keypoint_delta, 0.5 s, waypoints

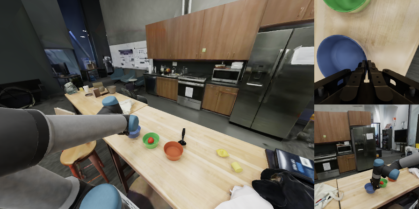R -235 499 568, 11 97 21, -44 23 -87, 4. Camera 576, -2 44 90, 100 5 0

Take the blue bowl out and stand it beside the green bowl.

R500515499499501494503499502
